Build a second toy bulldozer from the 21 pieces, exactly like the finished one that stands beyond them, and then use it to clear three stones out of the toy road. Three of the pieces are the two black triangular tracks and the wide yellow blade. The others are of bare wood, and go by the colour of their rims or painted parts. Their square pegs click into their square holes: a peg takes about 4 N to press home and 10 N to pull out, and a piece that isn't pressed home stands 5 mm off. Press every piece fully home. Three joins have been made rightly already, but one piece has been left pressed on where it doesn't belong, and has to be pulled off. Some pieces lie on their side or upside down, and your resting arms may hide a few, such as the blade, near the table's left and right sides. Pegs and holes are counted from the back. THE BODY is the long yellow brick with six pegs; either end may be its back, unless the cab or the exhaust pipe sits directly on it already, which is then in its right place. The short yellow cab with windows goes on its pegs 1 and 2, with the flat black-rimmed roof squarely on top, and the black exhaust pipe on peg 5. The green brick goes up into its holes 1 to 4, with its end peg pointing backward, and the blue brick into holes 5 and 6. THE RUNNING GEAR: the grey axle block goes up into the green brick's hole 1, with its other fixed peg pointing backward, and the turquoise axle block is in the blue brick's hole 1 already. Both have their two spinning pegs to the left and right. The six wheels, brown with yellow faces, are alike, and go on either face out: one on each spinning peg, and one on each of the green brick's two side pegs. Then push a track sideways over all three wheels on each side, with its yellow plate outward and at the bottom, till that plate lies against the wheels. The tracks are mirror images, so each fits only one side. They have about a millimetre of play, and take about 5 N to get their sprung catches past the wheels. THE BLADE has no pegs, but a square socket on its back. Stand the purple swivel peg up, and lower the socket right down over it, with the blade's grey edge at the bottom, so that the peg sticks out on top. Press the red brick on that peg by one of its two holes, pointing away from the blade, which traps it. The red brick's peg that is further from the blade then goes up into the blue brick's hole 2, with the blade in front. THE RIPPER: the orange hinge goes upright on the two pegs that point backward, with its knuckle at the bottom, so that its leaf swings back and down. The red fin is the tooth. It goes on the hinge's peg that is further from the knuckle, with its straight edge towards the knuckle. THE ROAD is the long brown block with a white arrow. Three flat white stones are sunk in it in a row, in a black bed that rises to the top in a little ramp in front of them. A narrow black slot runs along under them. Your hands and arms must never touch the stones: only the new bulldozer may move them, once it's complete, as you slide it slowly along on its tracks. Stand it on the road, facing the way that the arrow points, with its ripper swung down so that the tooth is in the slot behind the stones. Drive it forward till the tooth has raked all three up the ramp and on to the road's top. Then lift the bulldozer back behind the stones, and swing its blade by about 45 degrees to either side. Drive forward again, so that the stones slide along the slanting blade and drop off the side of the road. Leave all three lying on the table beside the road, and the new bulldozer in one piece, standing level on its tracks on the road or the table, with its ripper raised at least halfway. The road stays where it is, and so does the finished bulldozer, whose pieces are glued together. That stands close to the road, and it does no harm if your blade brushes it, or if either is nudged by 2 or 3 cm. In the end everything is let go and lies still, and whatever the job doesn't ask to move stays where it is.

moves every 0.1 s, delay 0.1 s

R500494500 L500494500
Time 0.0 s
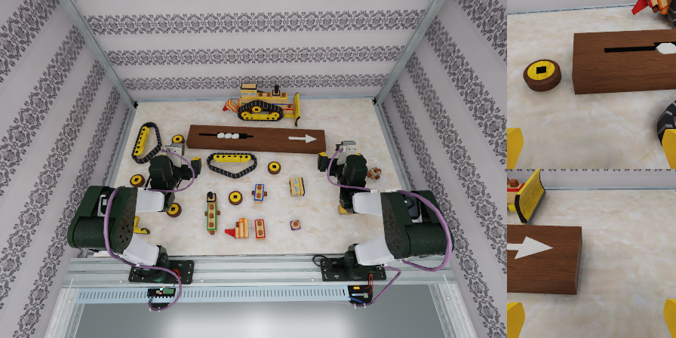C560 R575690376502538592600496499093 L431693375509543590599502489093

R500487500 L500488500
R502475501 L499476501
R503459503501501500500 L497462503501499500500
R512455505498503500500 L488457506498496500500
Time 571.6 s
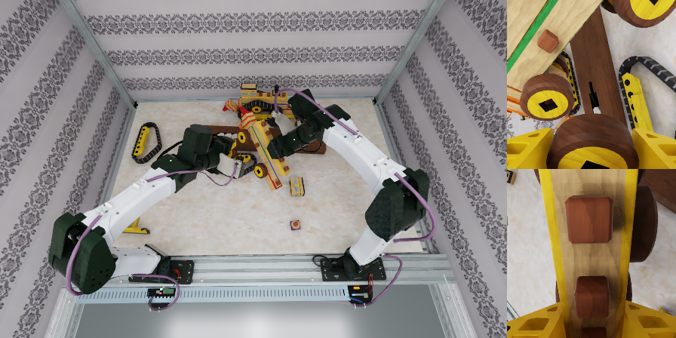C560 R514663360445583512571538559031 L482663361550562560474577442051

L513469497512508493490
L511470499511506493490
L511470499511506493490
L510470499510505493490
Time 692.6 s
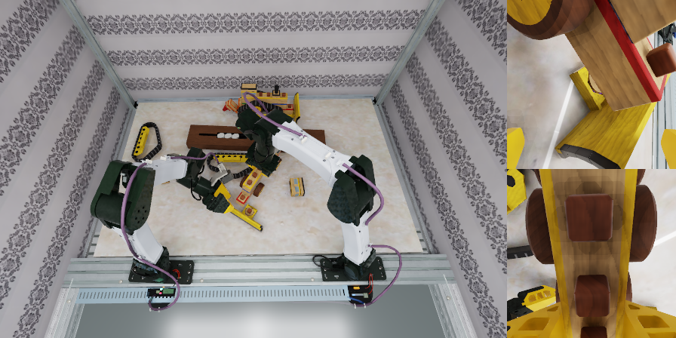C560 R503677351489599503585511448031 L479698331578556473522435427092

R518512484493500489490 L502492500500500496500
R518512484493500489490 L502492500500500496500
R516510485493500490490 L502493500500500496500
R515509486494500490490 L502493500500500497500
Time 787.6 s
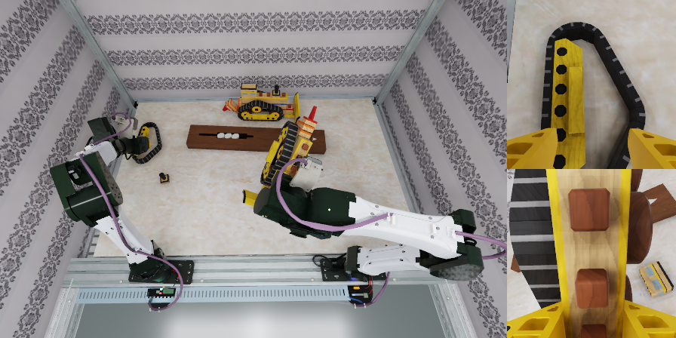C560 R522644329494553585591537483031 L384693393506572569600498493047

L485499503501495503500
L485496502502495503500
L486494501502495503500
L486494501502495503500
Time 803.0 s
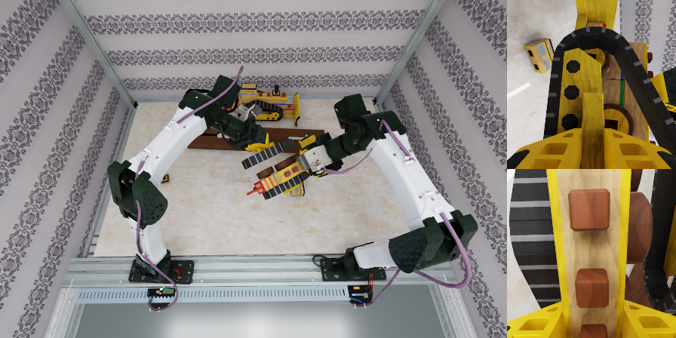C560 R536651343440580508455458578031 L507648356579561489560421489014

R484488492496496513490
R484488491496496513490
R484488491496496513490
R484488491496496513490
R484488491496496513490
R484488491496496513490
R484488492496496513490
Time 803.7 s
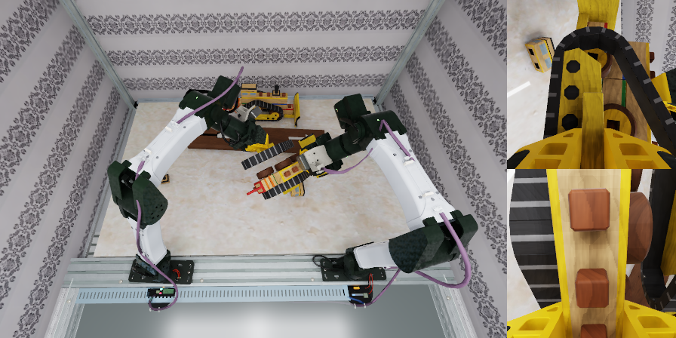C560 R536651343439579508455457578031 L507649355578561488560421489014

R486489493496496512490
R488491494497497510490
R490492494497497508490
R490493495497498508490
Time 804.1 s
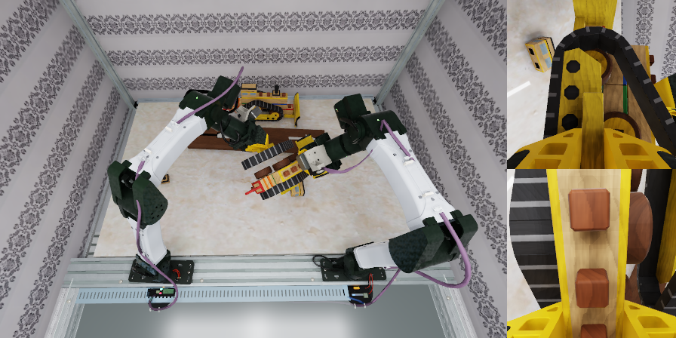C560 R535650342436577506456457578031 L507649355578561488560421489014

R491493495497498508490
R491493495498498508490
R491493495498498508490
R491493495497498508490
R491493495498498508490
R491493495498498508490
R491493495498498508490
R491493495497498508490
R491493495498498508490
R491493496498498507490
R492494496498498506490
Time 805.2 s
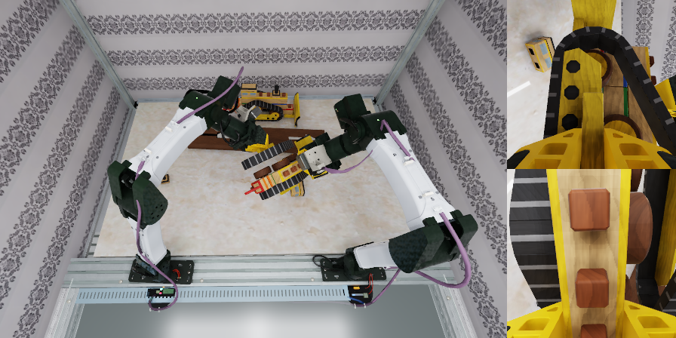C560 R534650342435576506456456578031 L507649355578561488560421489014

R493495496498498506490
R493494496498498506490
R493494496498498506490
R493494496498498506490
R493495496498498506490
R493495496498498506490
R494495497498498505490
R495496497498499504490
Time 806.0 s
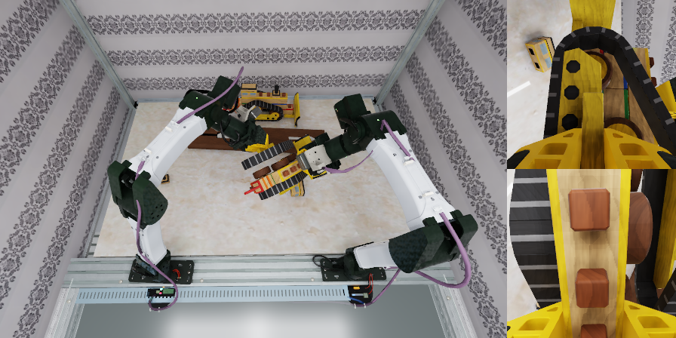C560 R534649341434575505456456578031 L507649355578561488560421489014

R495496497498499504490
R495496497498499504490
R495496497498499504490
R495496497498499504490 L502503500
R495496497499499504490 L504505500
R496497498499499503490 L505506500501501500490
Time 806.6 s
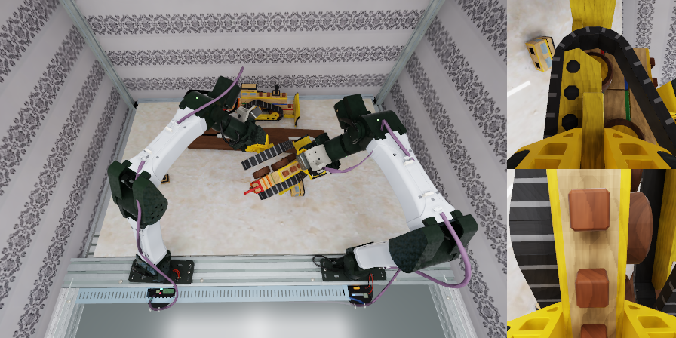C560 R533649341433574505457456578031 L507650355578561488561421490014

R497498498 L507504501503501499490
R498498499 L509504501504502498490
R498499499 L510504502504502498490
R498499499 L509500504505501497490
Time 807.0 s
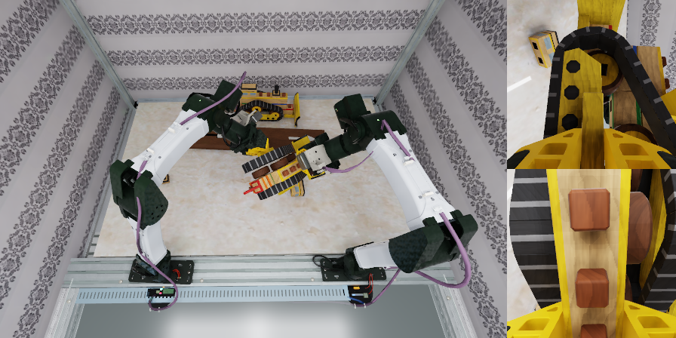C560 R533649341432574504457455578031 L508653354577562486561422491014

R498499499 L508497505505501497490
R498499499 L506497505504501497490
R498499500 L506496504504501498490
R499499500 L506496504504501498490
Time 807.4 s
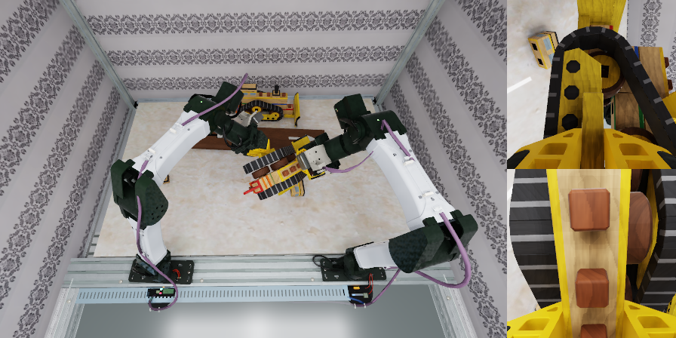C560 R533649341432573504457456578031 L508653354577562486561421490014

L506496504504501498490
L506496504504501498490
R498499499 L506496504504501498490
R498499499 L505496504504501498490
L504496504503501498490
L503497503502500498490
L503497503
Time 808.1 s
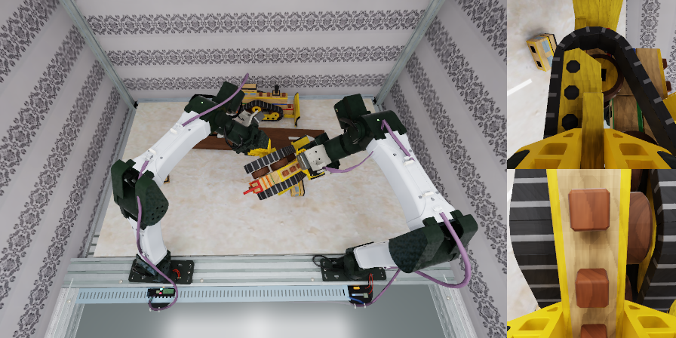C560 R533648341432573504457455578031 L509653354578562487561421489014

L502497503
L502498502
L501498502
L501498502
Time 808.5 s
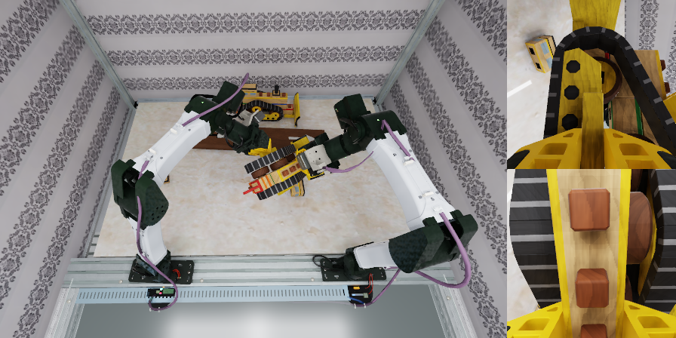C560 R532648341431573504457456579031 L509652354578561487560421488014

L501498502
L501498502
L501498502
L501498502
L501498502
L501498502
L501498501
L501498501
hold
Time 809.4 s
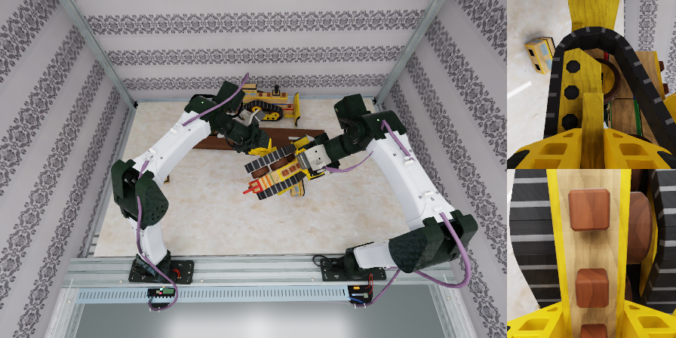C560 R532648341431573504457456579031 L509652355578561488560421488014

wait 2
L499496498
L497494495
L497494495
L497494496
L497494496
L497494496
L497494496
L497494496
L497494496
L498495496
L498497496
L498500497
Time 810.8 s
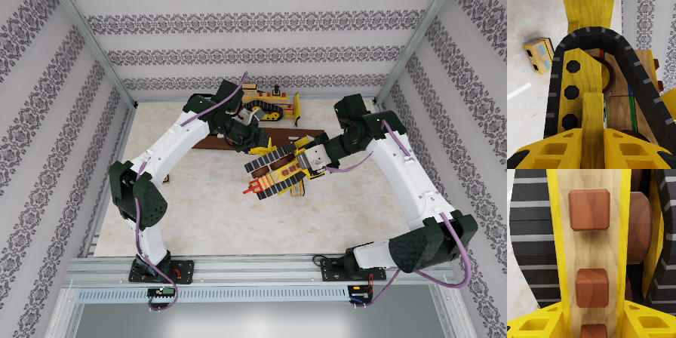C560 R532648341431573504457455579031 L509650354579560489559420487014

L499503498
L499504498
L499503498
L499504498
L499504498
L499504498
L499504498
L499504498
L499503498
L499503498
L499503498
L499503498
L499503498
L499503498
L499503499
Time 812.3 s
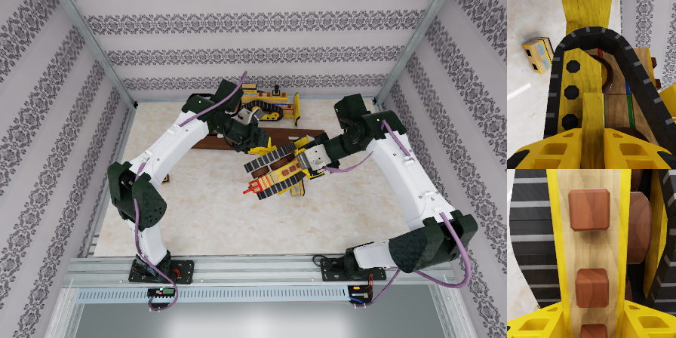C560 R532648341431573504457455579031 L509650354579561488559421487014

L499503499
L500503499
L500503499
L500502499
L500502499
L500502499
L500502499
L500502499
L500502500
L500502500
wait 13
L500502499499499501490
L500503499
L500503498
L501502498
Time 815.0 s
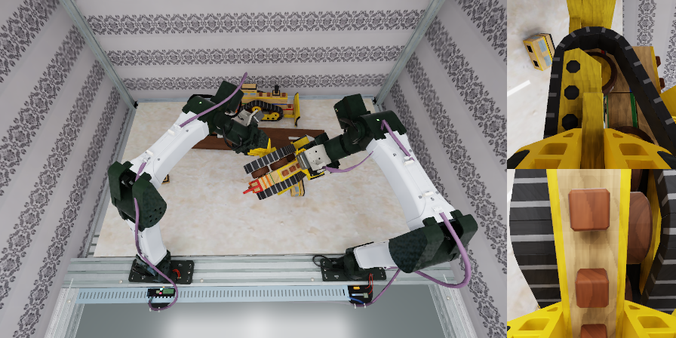C560 R532648341431573504457455579031 L509652353578561487560421489014

L502500499501499501490
L502499499
L502498499
L502498499
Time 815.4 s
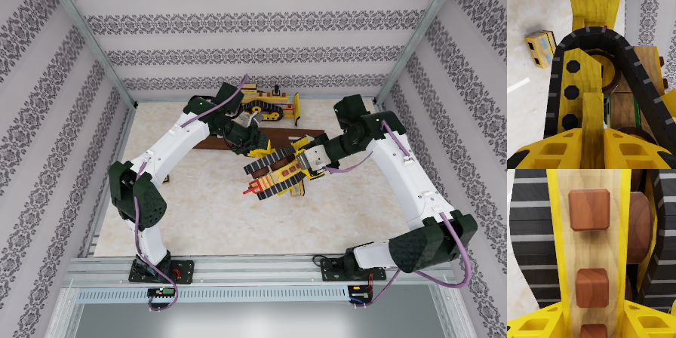C560 R533649341432573504457456579031 L509652353578561487560421491014

L502499499
L502499499
L502498499
L501498499
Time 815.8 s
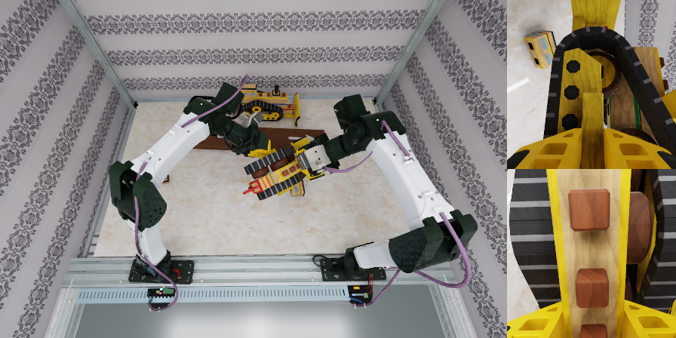C560 R533649341432573503457456579031 L509653353578561487560421491014

L501498499
L501498499
L501497499
L501498499
L501498499
L501498499
L501498499
L501498499
L501498500
hold
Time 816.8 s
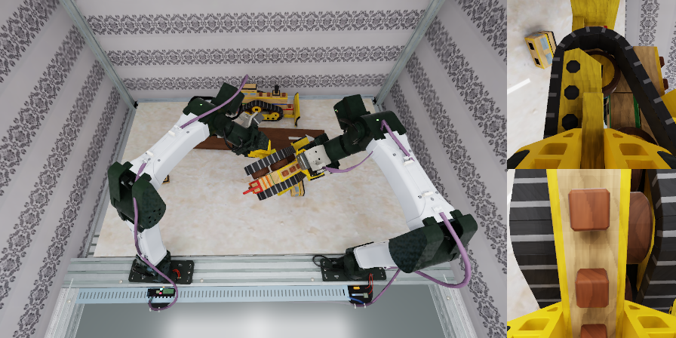C560 R533649341432573503457456579031 L509652353578562488561421490014

R500498501
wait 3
R497493508504500503490 L505506488497502500490
R495489513507500505490 L508511477495503501490
R494486516510500506490 L510515470493504501490
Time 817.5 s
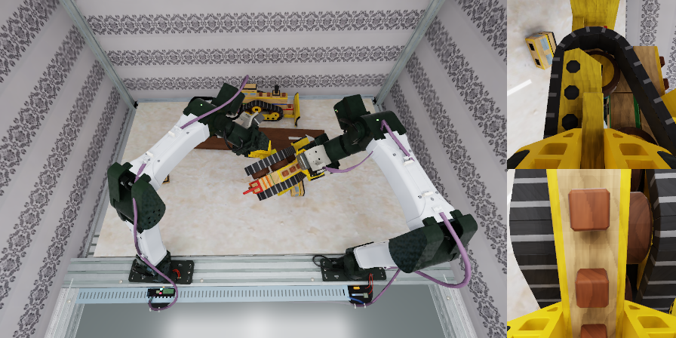C560 R533649340432573503457457579031 L510653352578562488561421489014

R490479523514499508490 L509516468490505502490
R490476527517500509490 L505514474489505503490
R488471531519500511490 L504513473488506503490
R488471531519500511490 L504513473488506503490
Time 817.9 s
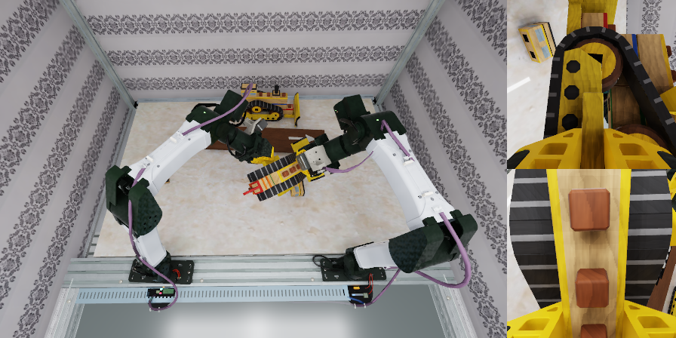C560 R533649340432573503457457579031 L511654348578562487561421489014

R487468534521500512490 L505513471487506503490
R486466536523500513490 L505514468486507503490
R485463538524500513490 L505515466485507503490
R485461540525500514490 L505516464484508504490
R484459541526500515490 L505516462483508504490
R483456543528500516490 L505517460482509504490
R483456544528500516490 L506518459482509505490
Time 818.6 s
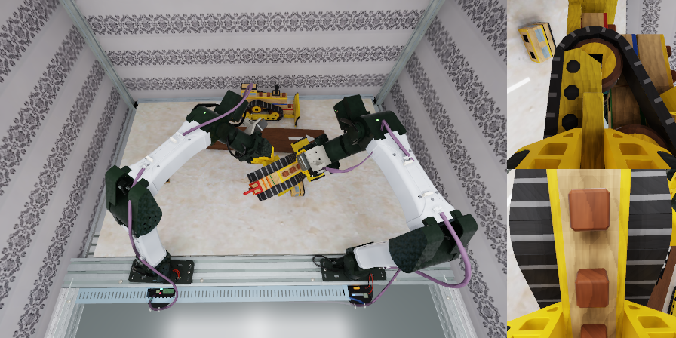C560 R533649340432573503457456579031 L511654348578562487561421489014

R483456544528500516490 L505517459482509505490
R483456544528500516490 L505517459482509505490
R483456544528500516490 L505517459482509505490
R483456544528500516490 L505517459482509504490
R483456544528500516490 L505517459482509504490
R483456544528500516490 L505517459482509505490
R483456544528500516490 L505517459482509505490
R483456544528500516490 L505517459482509504490
R483456544528500516490 L505517459482509504490
R483456544528500516490 L505517459482509505490
R483456544528500516490 L505517459482509505490
R483456544528500516490 L505517459482509505490
R485463537524500514490 L504512470487507503490
R488470531520500511490 L502508481492505501490
R488470532520500511490 L502508480492505501490
R489476526516500509490 L501504488496503500490
R491481522513500508490 L500502494498502500490
R492483519511500507490 L500501497499501500490
R494486516509500505490 L500501496
R495489513507500504490 L500501496
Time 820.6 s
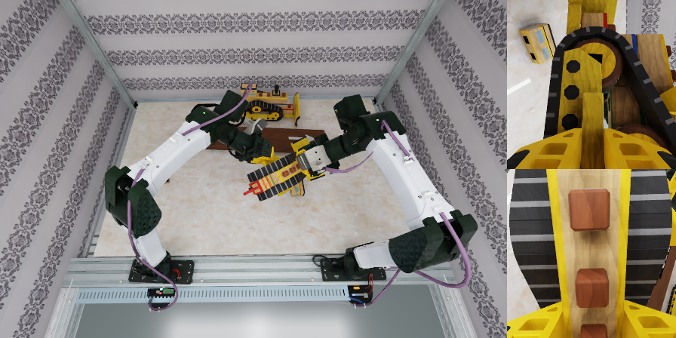C560 R533649340432573503457456578031 L511654348578562488561421489014

R496491510506500504490 L500502496
R496493508504500503490 L500502495
R497495506503500502490 L500502495
R498497504501500501490 L500502496
R499499501500500501490 L500502495
L500502495
L500502496
L500502495
L500502495
L500502496
L500502496
L500502496
L500502495
L500502495
L500502495
L500502496
L500502496
L500502496
L500502496
L500502496
L500502496
L500502496
L500502496
L500502496
L500502496
L500501496
L501501497
L501501497
L500501497
L500501497
L501501497
L501501497
L500501497
L500501497499501499514
L501501497499501499514
L500501497499501499512
hold
L499502500
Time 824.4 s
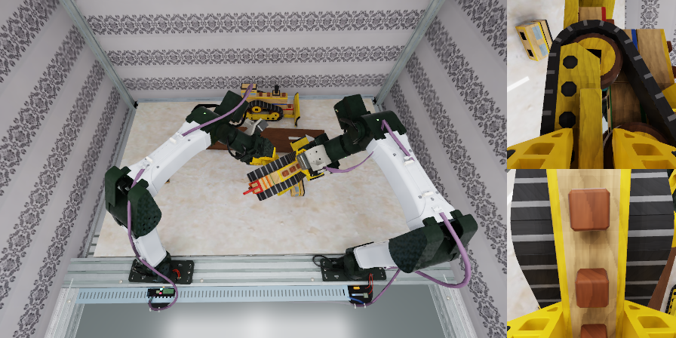C560 R532648341431572503457456579031 L511654347578561486560421489026

L499502500
L499502500
L499502500
L493497501
L487492503
L474487507500498501500
L463481512500495502500
L466481512501495502500
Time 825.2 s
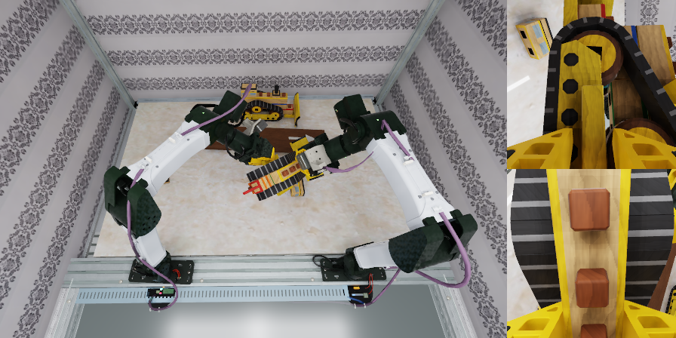C560 R532648341430571503457455578031 L509654347578561484560421488027

R502503498 L463485519504490504500
R505506495497501496490 L455495525505486507500
R506507494496501495490 L451500530506483509500
R506508493496501495490 L445508534507479511500
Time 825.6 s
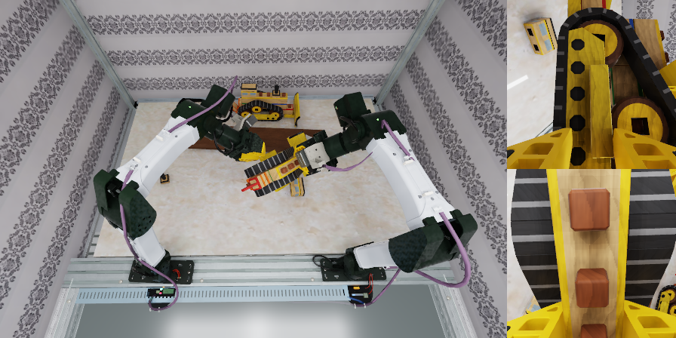C560 R531646342428569505458451576031 L502649348579560488559420490027

R507508493495501495490 L442514536506477513500
R507509492495501495490 L451512532507480512500
R503507493493502493490 L452507532509480511500
R500506494490503492490 L450506532509479511500
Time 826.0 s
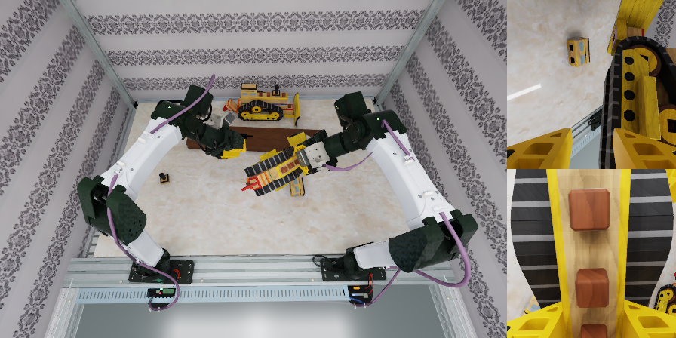C560 R531646343428569506459450576031 L488653353574567500567426500027

R499506494489504491490 L452504532509480510500
R495507493486505489490 L450503534510479510500
R493509490483507486490 L448504533511478510500
R493509490482507486490 L450504531510479509500
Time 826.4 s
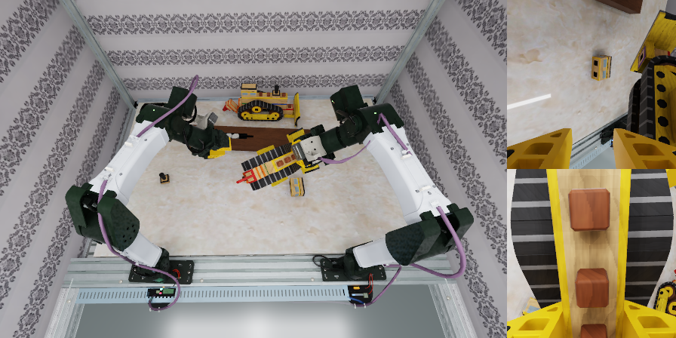C560 R527643345430571505460456580031 L474656357567573513573432510027

R493513490482509484490 L448503530511478510500
R493517490482510482490 L447502530511477510500
R495519490483510482490 L450502527510478510500
R492523491483512481490 L446501526510478511500
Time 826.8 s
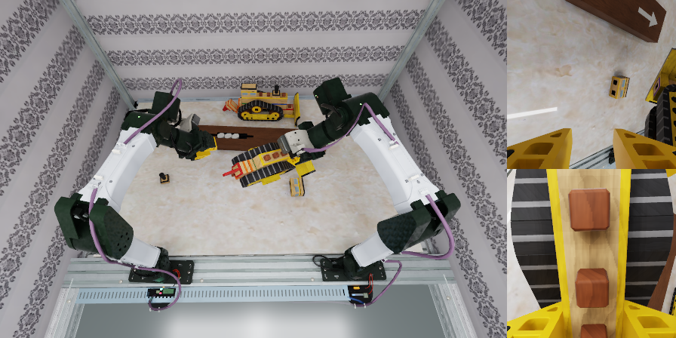C560 R521643346435576500462467586031 L464658358560577523575436518027

R490527492483514479490 L444500526511477511500
R496524492486511481490 L454499524510481510500
R494526491487512479490 L458498522509482509500
R493527492488515478490 L461497521509483509500
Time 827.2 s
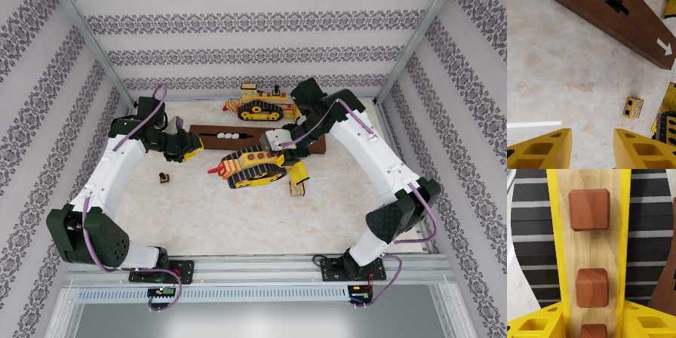C560 R513647345443582495468484593031 L452660360550580533576441527027

R487529491489517475490 L465497520508485508500
R482532489489518474490 L471495519508488506500
R482534489491520473490 L478492520508490505500
R484535489493521472490 L480493519508491505500
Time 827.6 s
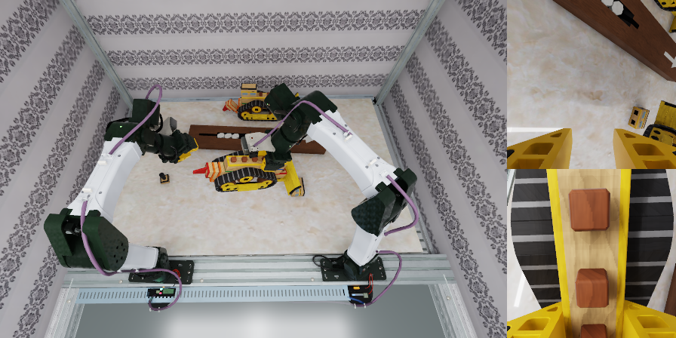C560 R501653343454588492478498598031 L448661360546581536576443531027

R488537489496521473490 L481493519508491505500
R491539490499521474490 L481493519508491505500
R498535493502518476490 L481492518507491505500
R498536497505517478490 L481492518507492504500
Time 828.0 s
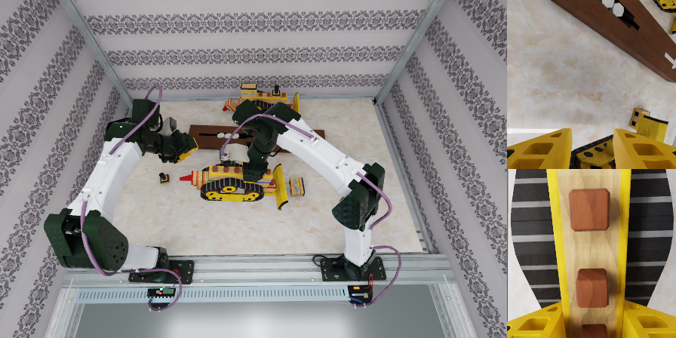C560 R491663337467594490494508599031 L448661360546581537576443531027

R498536500508516480490 L481492518507492504500
R498536502509514481490 L482492518507492504500
R505530503509511483490 L482492518507492504500
R512532505508508484490 L482492518507492504500
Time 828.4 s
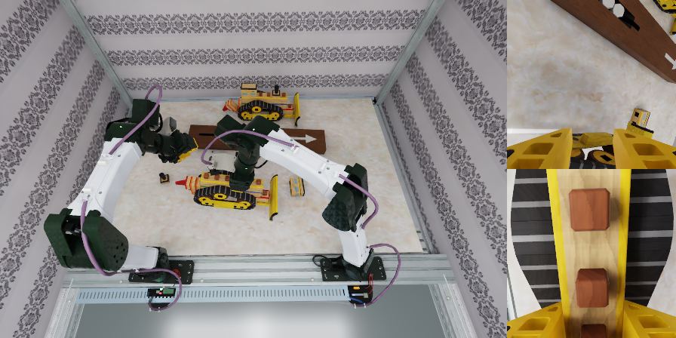C560 R484669334473596494506508600031 L448661360546581537576443531027

R518532506508506484490 L482492518507492504500
R520533507508505484490 L482492518507492504500
R519530505508503485490 L482492518507492504500
R518526505508502486490 L484492516507493504500
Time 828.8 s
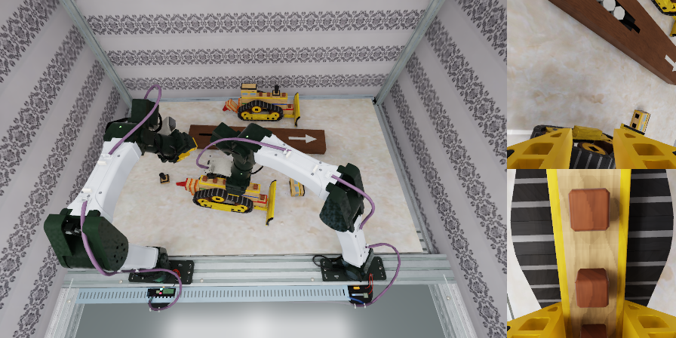C560 R483675334475597495511508599031 L446661361544581539576443532027

R518524504508501486490 L490493512506495503500
R519524505508501486490 L495493508504497502500
R521525505508500486490 L497494506503498501500
R522526505508500486490 L498495504
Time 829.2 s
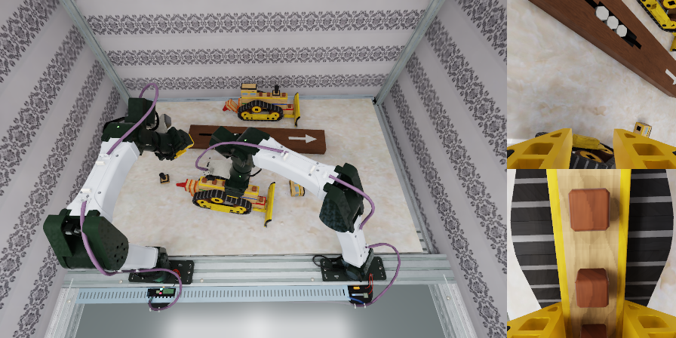C560 R482678334474597495512508599031 L444661363541581543576444534027

R522525505508500485490 L498494504
R522520505508500486490 L498494504
R521516505508500486490 L498495504
R522516504508500486490 L498494504
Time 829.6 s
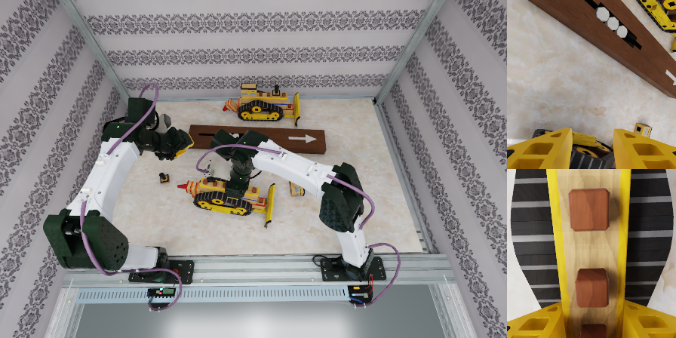C560 R482680335474597495512508599031 L444661363541581543576444534027

R523516504508500486490 L498495504
R523516503507500485490 L498495504
R523516503507500485490 L498495504
R523515503507500486490 L498495504
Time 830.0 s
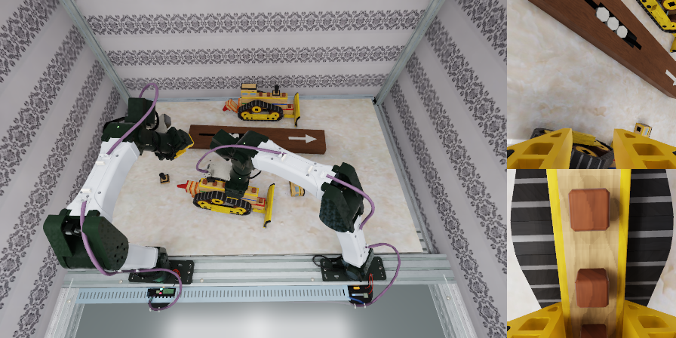C560 R482680335474597496512508599031 L444661363540581543576444534027

R523515503507500486490 L498495504
R523515503507500485490 L498495503
R523515503507500485490 L499495503
R523515503507500485490 L499495502
R523515503507500485490 L500495502
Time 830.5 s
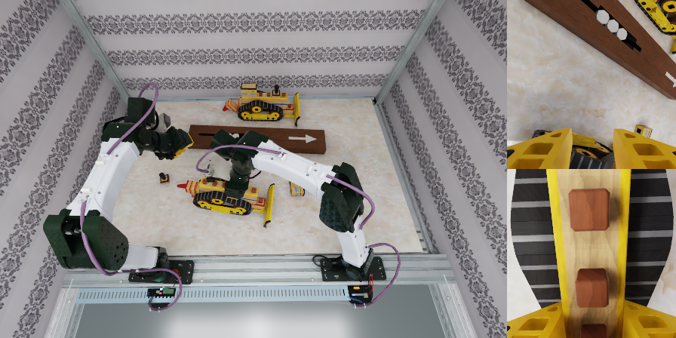C560 R482680335474597496512508599031 L443661364540581544576444534027

R523515503507500485490 L500495502
R523514503507500486490 L500495502
R522512505506500487490 L500495502
R519507506506500490490 L500495502
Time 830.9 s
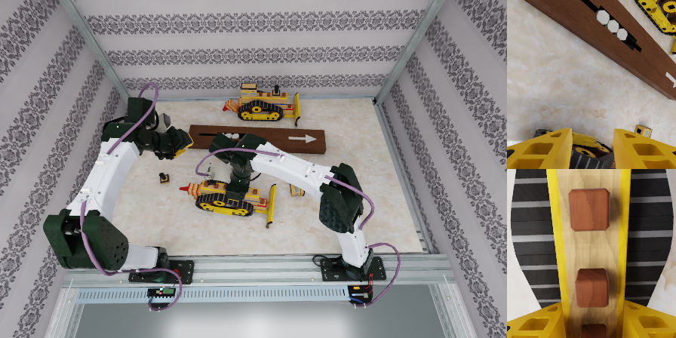C560 R484683334480598497512505599031 L443661364540581544576444534027

R516504508506500492490 L500496501
R515504508505500492490 L500497501
R514503508506500493490
R514503508506500493490
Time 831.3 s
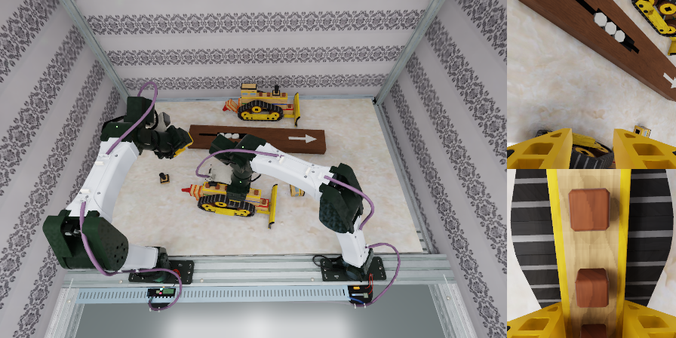C560 R484683334480598497512505599031 L443659364540580545576444533027

R514503508505500493490
R514503508505500493490
R514503507505500493490
R514504507505500493490
R514503508506500493490
R514503508505500493490
R514503508505500493490
R514503507505500493490
R514503507505500493490
R514504507505500493490
R514503508505500493490
R514503508505500493490
R514503508506500493490
R514503508505500493490
R514503508505500493490
R514503508505500493490
R514503508505500493490
R514503508506500493490
R513503507505500493490
R512502506504500494490
R510501505504500495490
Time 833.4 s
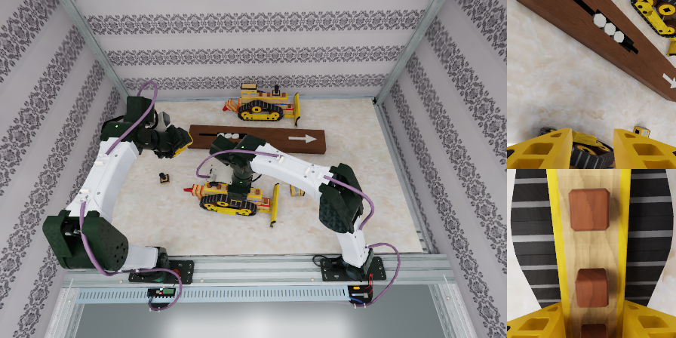C560 R486683334483599499512503599031 L443659364540580545576444533027

R508501505503500496490
R508501505503500496490
R508501505503500496490
R508501505503500496490
R508501505503500496490
R508500505503500496490
R508501505503500496490
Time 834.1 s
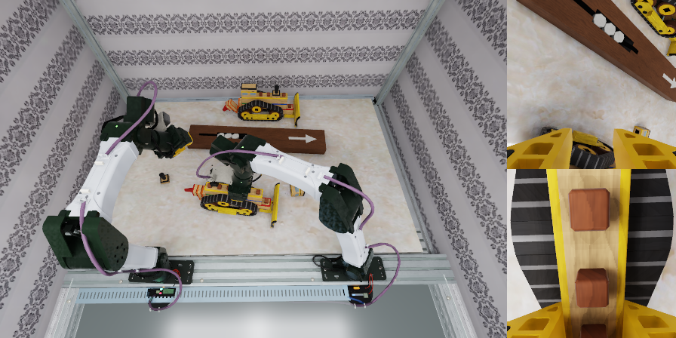C560 R486684334484599499512503599031 L443659364540580545576444533027

R507500504503500497490
R506500503503500497490
R505500503503500498490
R505500504502500498490
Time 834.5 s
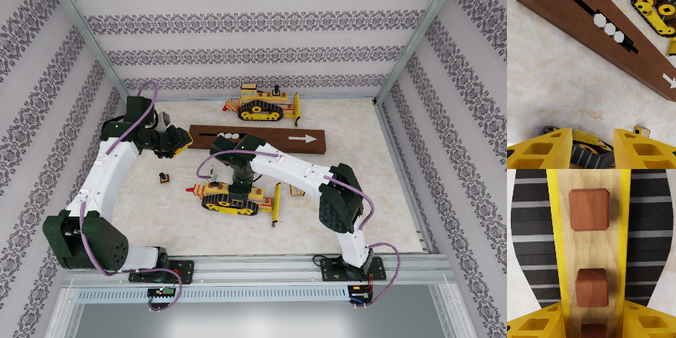C560 R487684334485599500513502599031 L443659364540580545576444533027

R505499504502500498490
R504499504503500498490
R504499503503499498490
R504499504503500498490
R504499504503500498490
R504499504503500498490
R504499504502500498490
R504499504
R504499503
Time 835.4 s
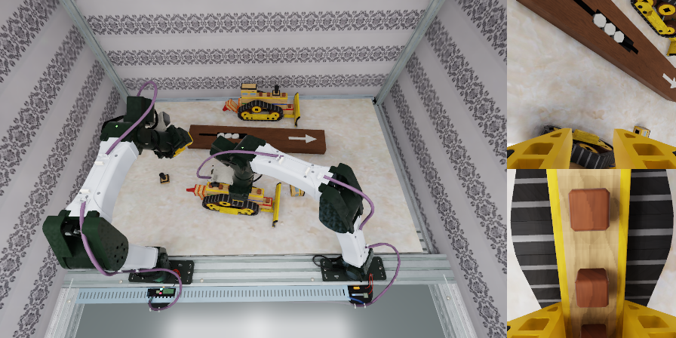C560 R487684335485599500513502599031 L443659364540580545576444533027

R503498503
R503499502
R503499503
R503499503
R503498503
R503499503
R503499503
R503498503
R503499503
R503498503
R503498503
R503499503
R503499503
R503500503 L493508500500501504538
R503502503 L485515500499501508538
R503502503 L474526498498502513519
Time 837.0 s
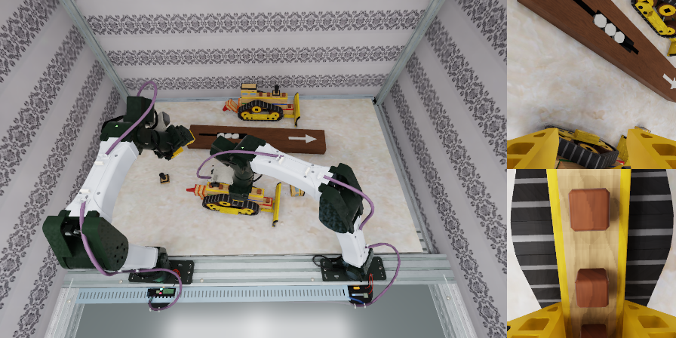C560 R487684335485599500513502599031 L442660365538580546576445533064

R503502503 L468535496497504517500
R503502503 L473536495496504515500
R503502503502500499516 L473539493495505516500
R503502502502499499516 L471541493494507518500
